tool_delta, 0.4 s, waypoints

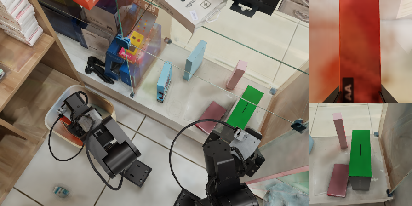R 225 748 175, 44 53 73, 85 1 -52, 98. L -299 1071 302, -43 90 11, 51 14 85, 30. Camera 1065, 0 94 35, 100 0 0

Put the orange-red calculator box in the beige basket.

R500500500 L498500501502499499488
